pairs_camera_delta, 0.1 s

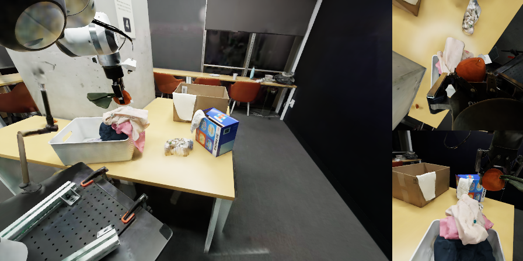R -374 -158 749, 0 80 60, 31 57 -76, 70. Camera 645, 7 -85 -52

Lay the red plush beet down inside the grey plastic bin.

position x=-33 y=-16 z=+9 rotation rx=-0.2 ry=-4.7 rz=-0.7 grip=-40
